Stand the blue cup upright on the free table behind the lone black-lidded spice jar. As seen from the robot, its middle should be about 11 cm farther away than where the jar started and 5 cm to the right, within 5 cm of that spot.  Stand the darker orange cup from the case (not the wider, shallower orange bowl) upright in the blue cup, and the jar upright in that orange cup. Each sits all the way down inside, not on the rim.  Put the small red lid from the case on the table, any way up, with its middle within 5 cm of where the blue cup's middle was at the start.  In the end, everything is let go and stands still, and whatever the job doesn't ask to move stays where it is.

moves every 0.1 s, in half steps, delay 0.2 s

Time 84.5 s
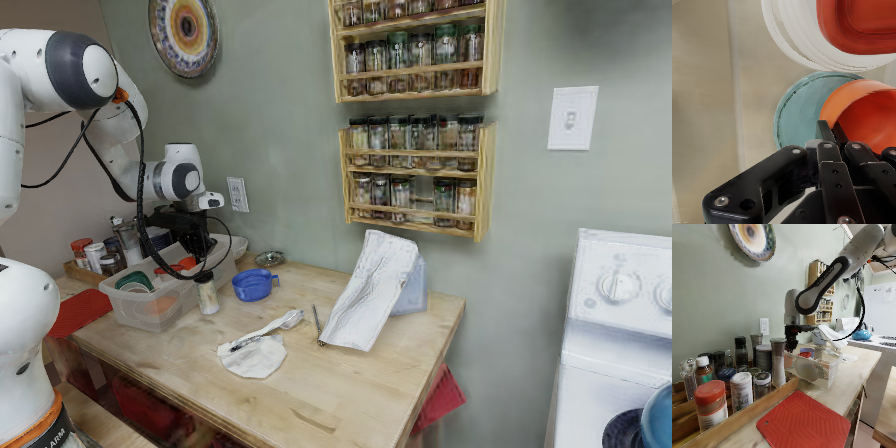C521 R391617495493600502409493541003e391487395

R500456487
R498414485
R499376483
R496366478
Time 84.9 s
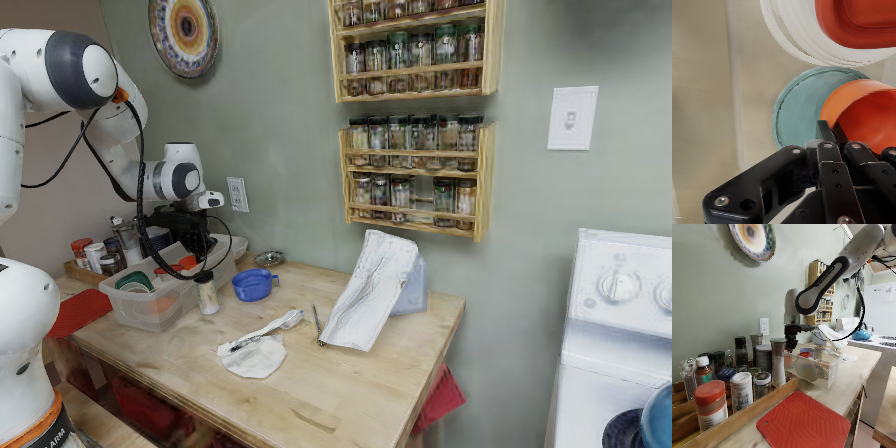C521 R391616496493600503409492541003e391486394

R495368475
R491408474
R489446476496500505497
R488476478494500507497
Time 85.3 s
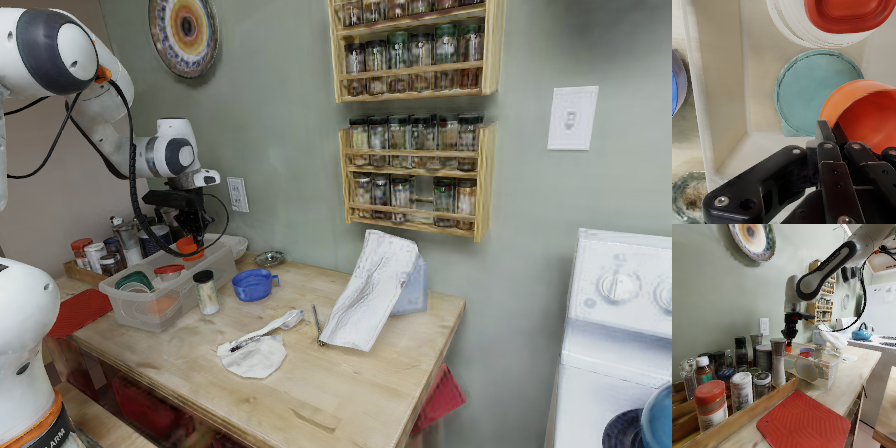C521 R392600497495600505409494540003e390482387

R488492478494500507497
R488494478494500507497
R487494479494500507497
R489492482496500507497
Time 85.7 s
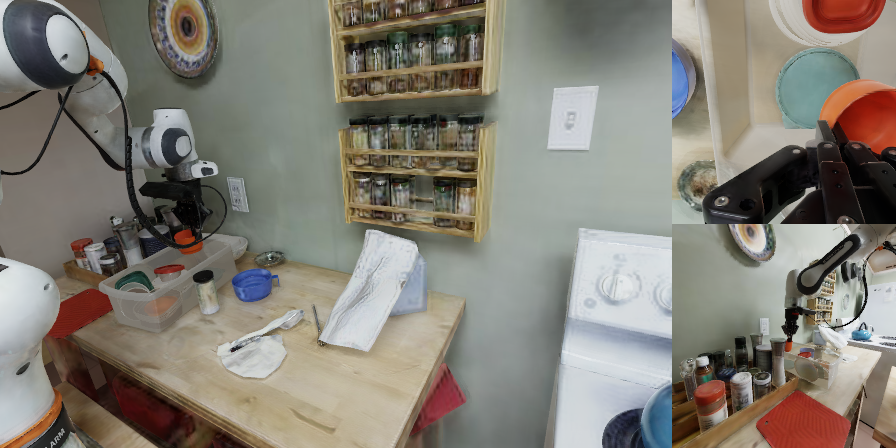C521 R392596496496600505409494540003e389480385

R493492488
R498490491
R500492494
R502496494
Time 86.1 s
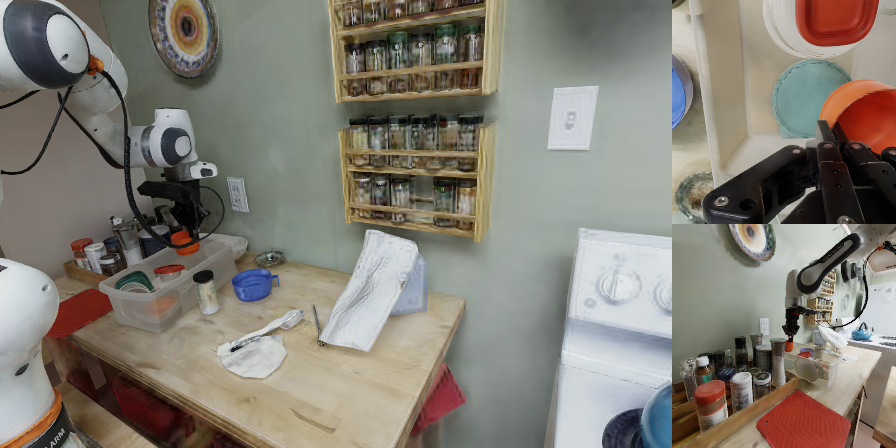C521 R391596494493600503409492542003e389480384

hold
hold
hold
hold
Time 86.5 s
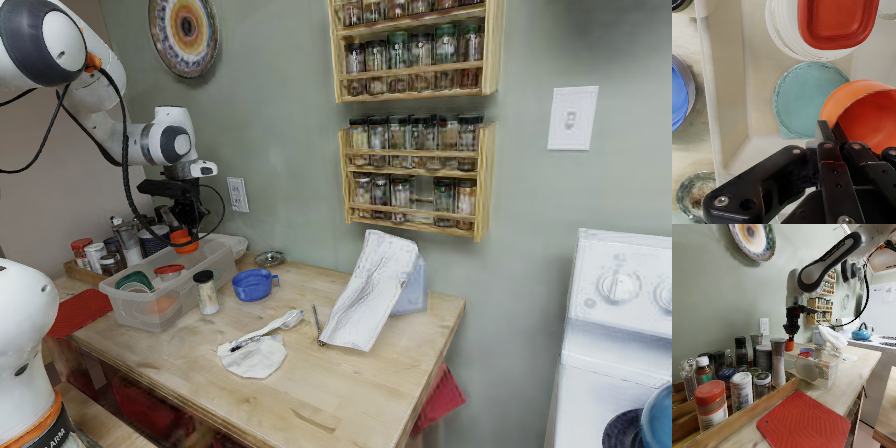C521 R391595494492600503409492541003e389479383

hold
R501500504
R501500504
R501500504
R501500504
R499500504
R508476500
R515450498500496500497
R541444487500486500497
R566446476500478500497
R566460474498478499497
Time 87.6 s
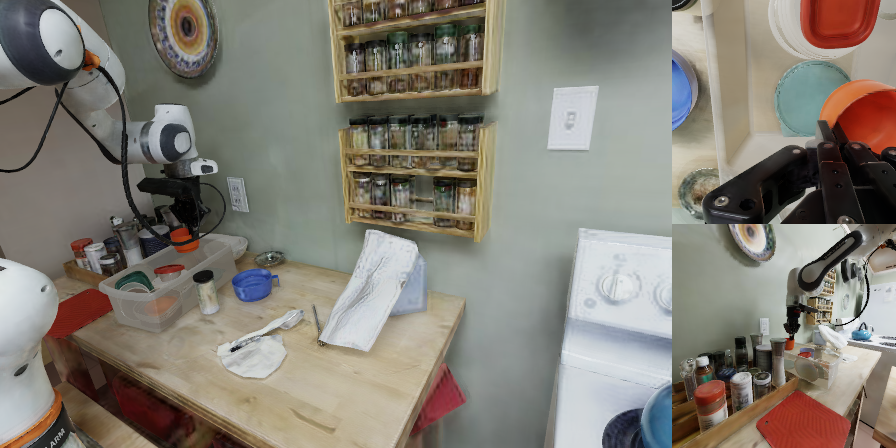C521 R392592493493600503408492539003e389478382

R574478468498476499497
R575492464496474499497
R583500460496470501497
R560502468496478501497
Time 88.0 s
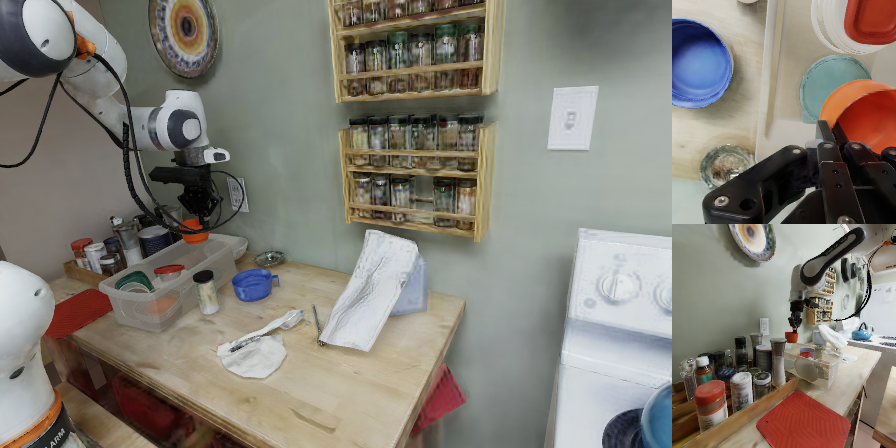C521 R403586491493600503405492529003e391476378

R562500466498478501497
R565500465498476499497
R577498460498472499497
R558498467498478499497
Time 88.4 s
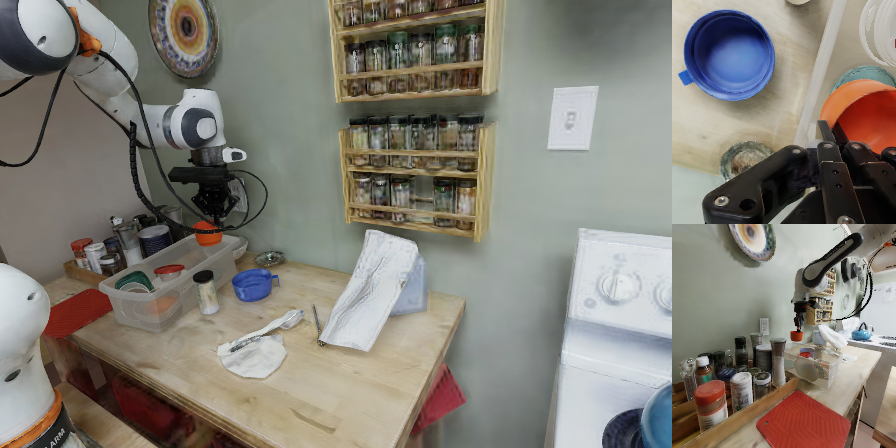C521 R414586487492600502402492517003e393476377

R562500466498478501497
R565502465498476501497
R576504462498472501497
R580524462498470501497
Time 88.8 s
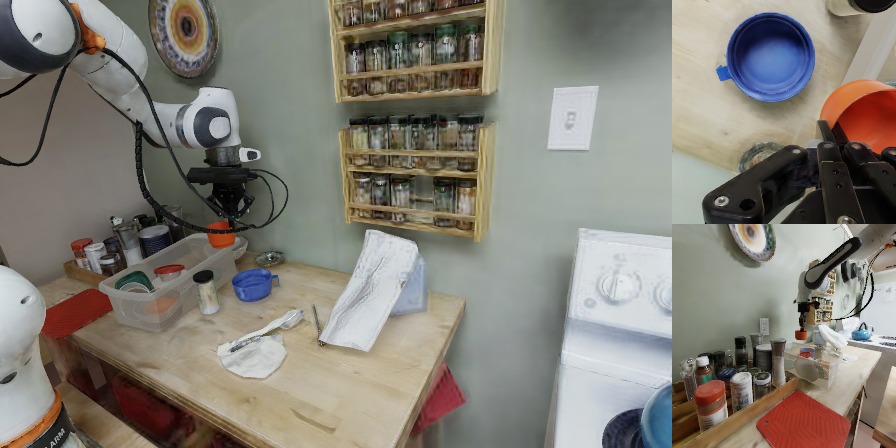C521 R424587483492600501400492505003e395476376

R575542464498468501497
R556546473498474501497
R537564488498476499497
R523576499500476500497
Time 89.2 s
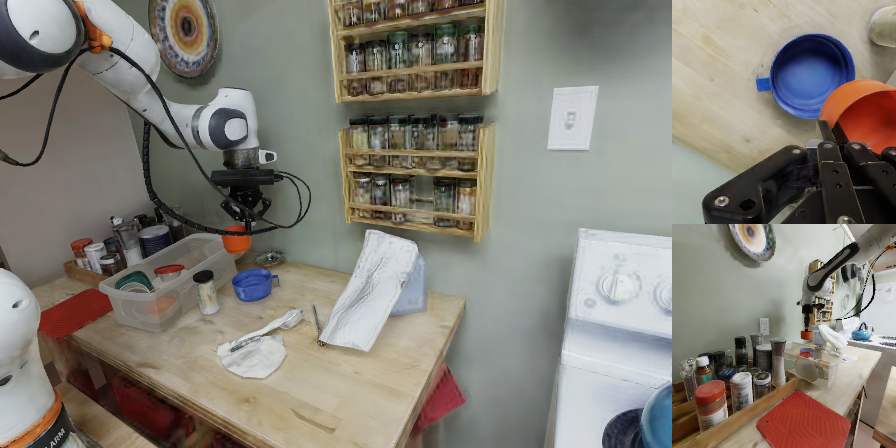C521 R436589477492600499401492490003e398476375

R515574507501482498497
R512568508501488498497
R510558509501494496497
R510554509
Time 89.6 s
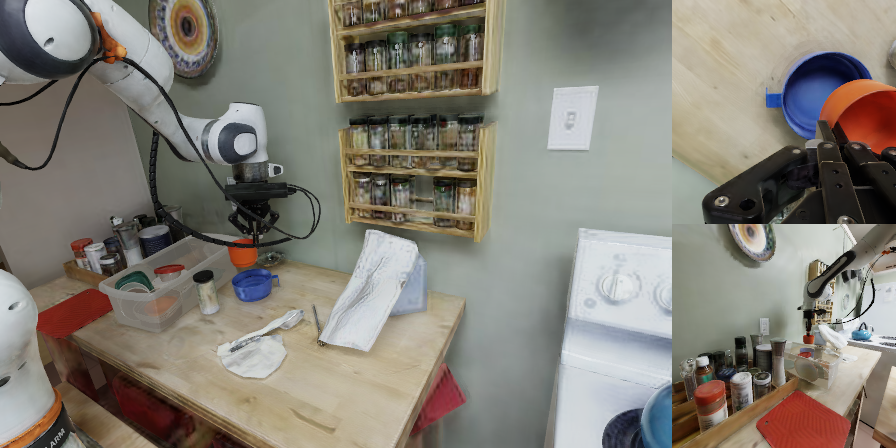C521 R439597475491600498403490480003e401478378

R510560509
R510566507
R510562507
R510558507
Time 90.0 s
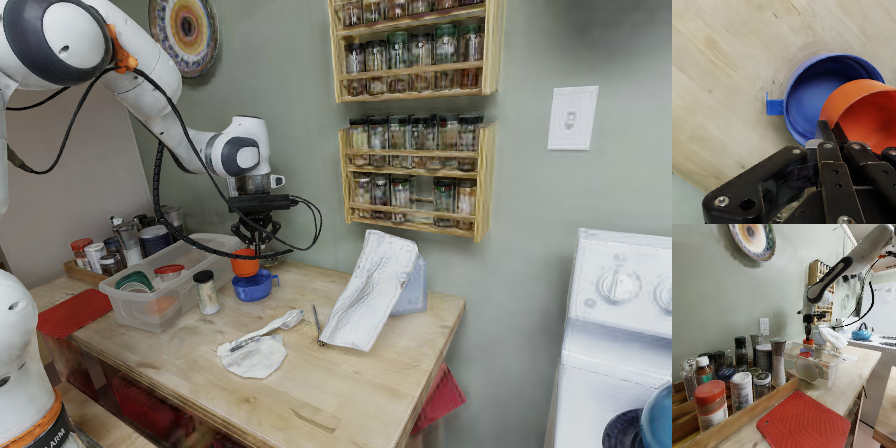C521 R439604475490600498403490479003e403480381

R510550507
R512544508
R512538508
R510534507
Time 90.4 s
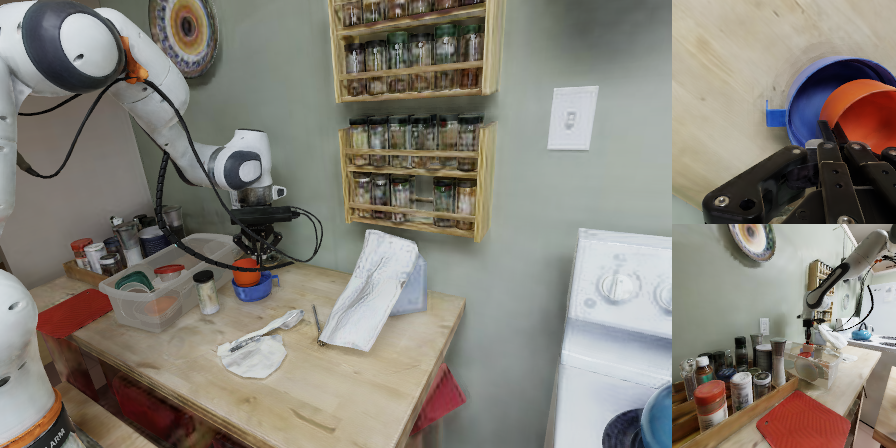C521 R438611475490599498403490479003e404482384

R511528505
R511528505
R511528505
R511530505500498494497
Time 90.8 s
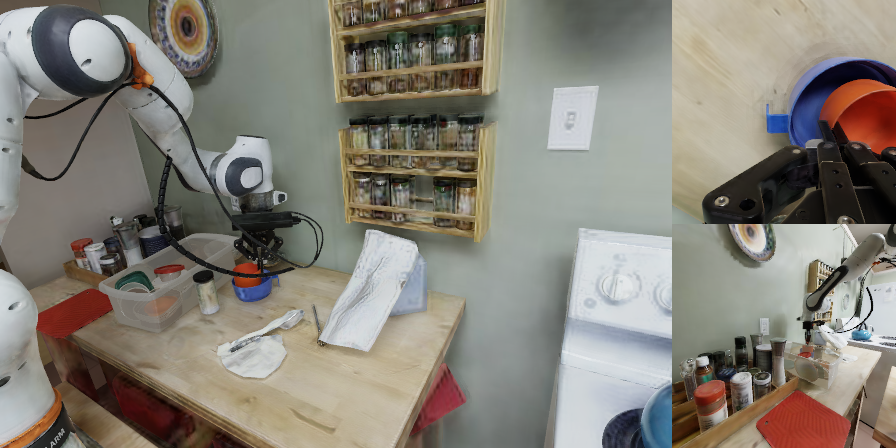C521 R438615475490599498403490479003e405484385

R511526505500498494497
R511520505500498494497
R511516505500498494497
R513512506502498494497
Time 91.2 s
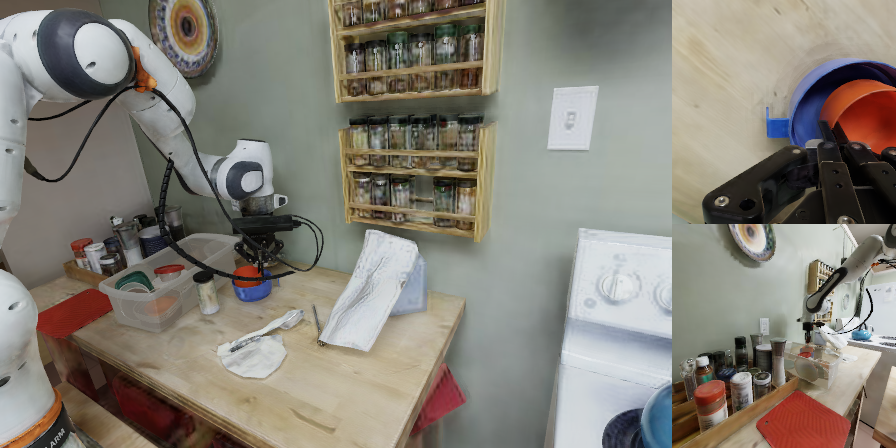C521 R438617475490599498403489479003e406484386

R513512506502498494497
R511512505500498494497
R510512503
R508510502
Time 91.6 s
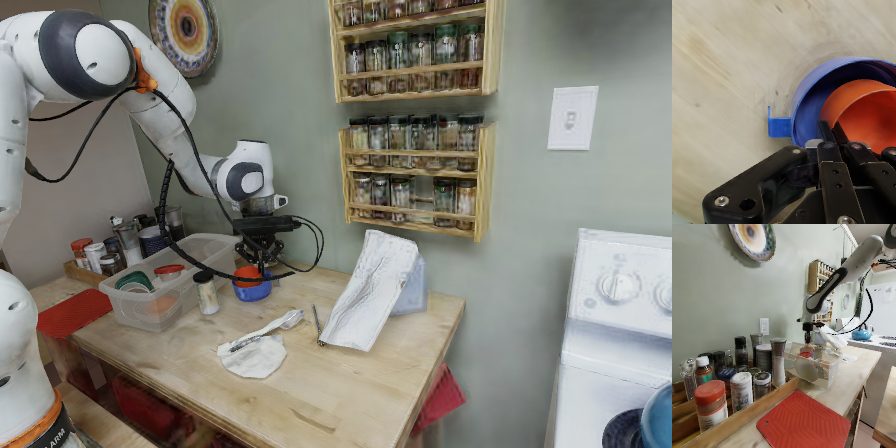C521 R439617476490600498403490479003e406485386

R503506503
R501500504
R501498504
hold
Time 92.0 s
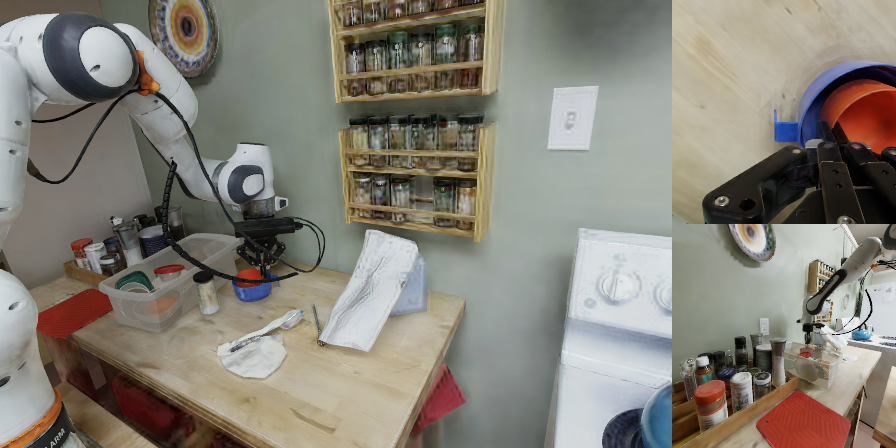C521 R440619475492600498403492477003e406485387

hold
hold
hold
hold
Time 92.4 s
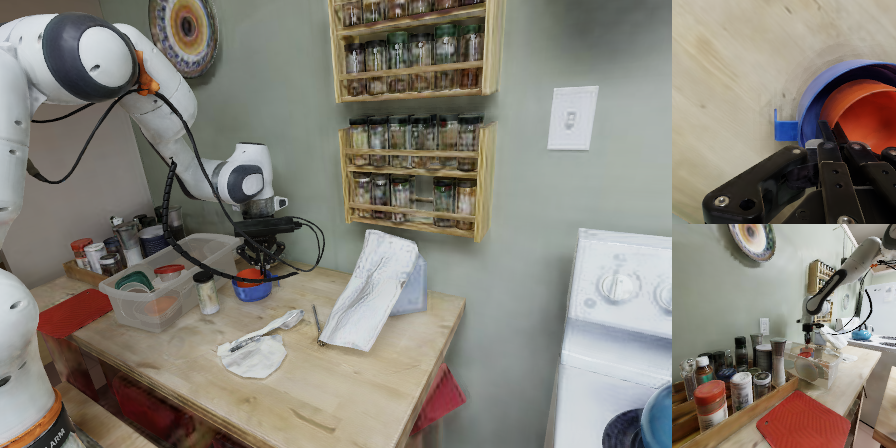C521 R440619476493600498403492478003e406485387

hold
hold
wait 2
R499498498499498502514
R499498498499498502510
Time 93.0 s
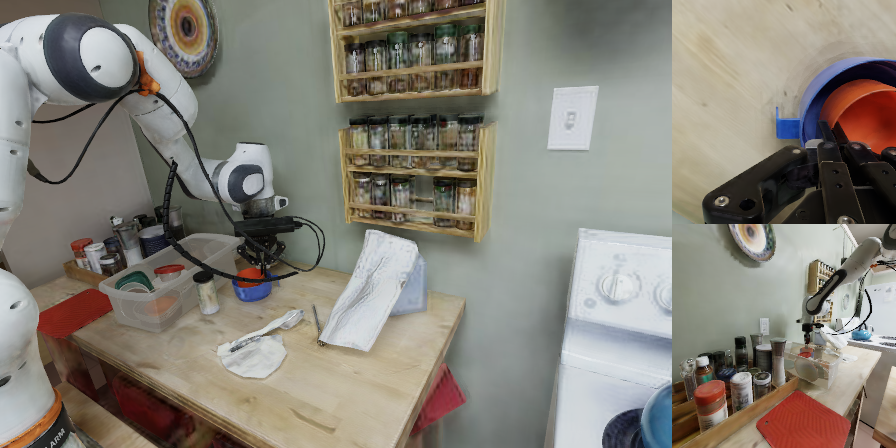C521 R440619476493600498403492478003e406485387

R499474498499498502508
R499452498
R495422494500486500500
R491396489500474500500
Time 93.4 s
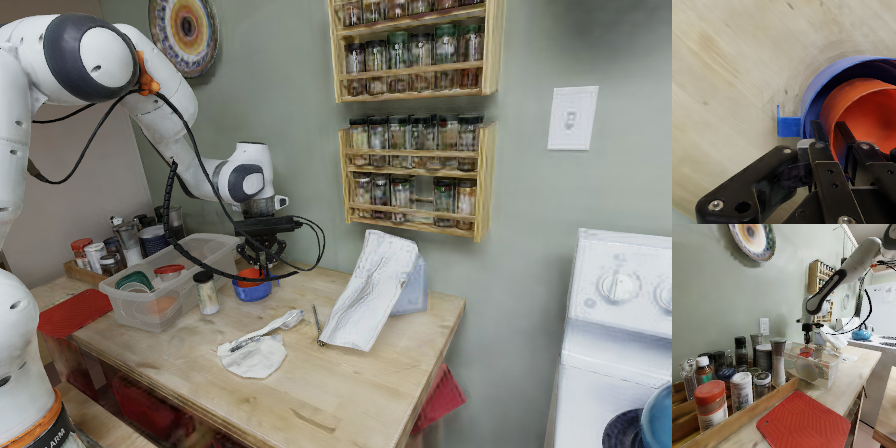C521 R440618477493600498403493478013e406485387

R475384478501460498540
R460382467502452499540
R440404451502448499540
R425428436501448498540
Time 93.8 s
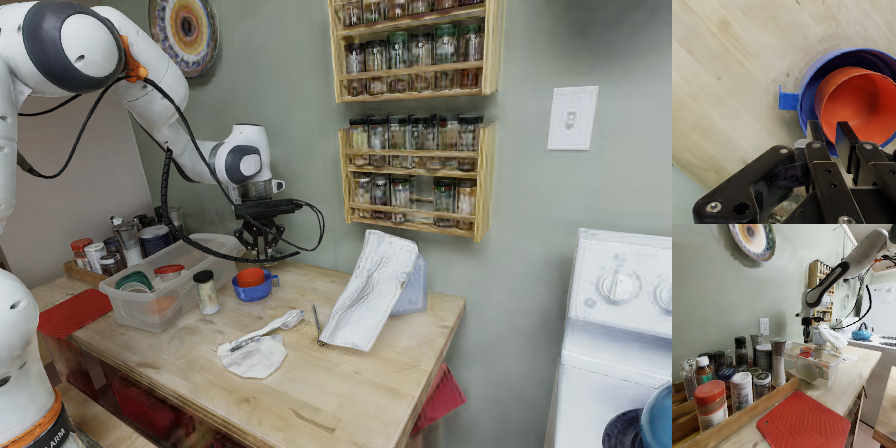C521 R440606478494600498405494468021e403481383

R435456437501460498540
R431476431501460498533
R426488428501456496524
R437494437501462496515
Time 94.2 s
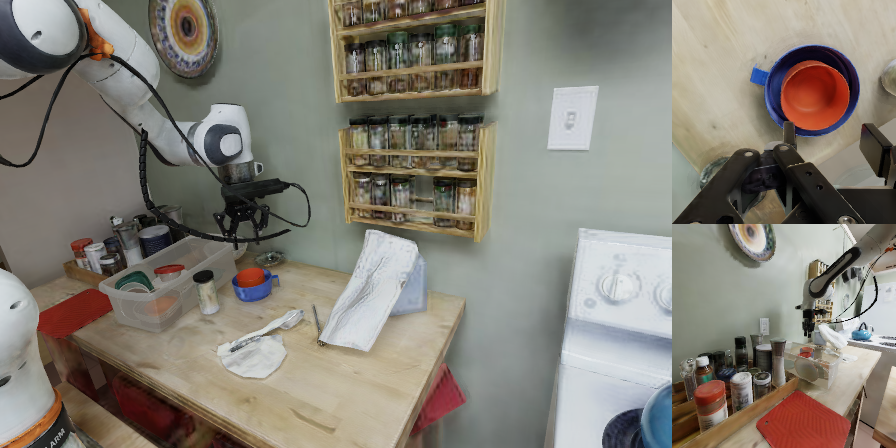C521 R431596474496600499414496449056e397476374

R431498438503460497506
R434500443506460495500
R441502447506464495500
R444504450506468495500
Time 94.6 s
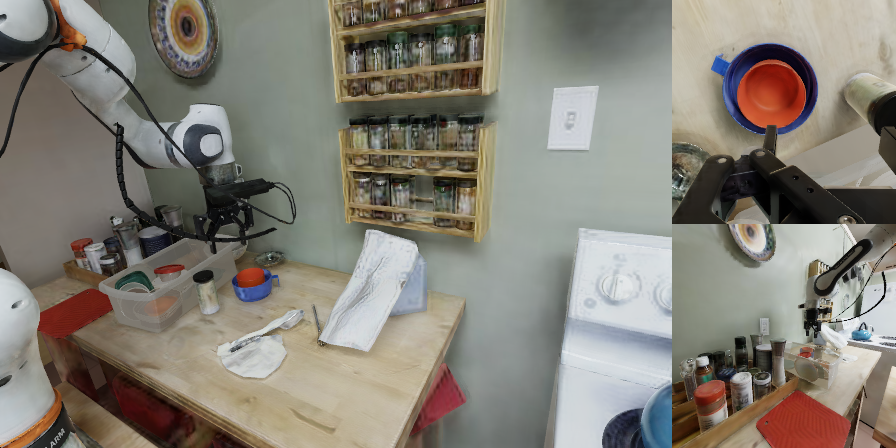C521 R422595467497600497425495434076e392473369

R453504455507472498500
R460506461507474498500
R467506465507476498500
R471504470506480500500
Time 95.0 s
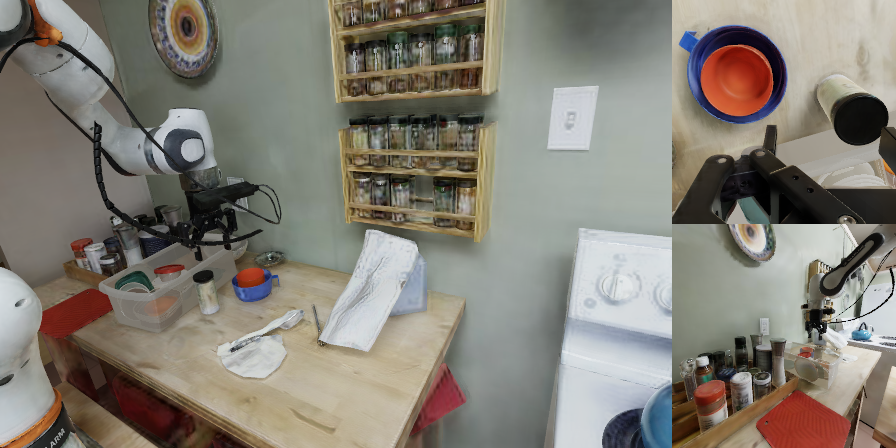C521 R414596463499600497435497424076e389471364

R478502475504486499500
R480500477504488499500
R481502480506488500500
R479502479506486500500
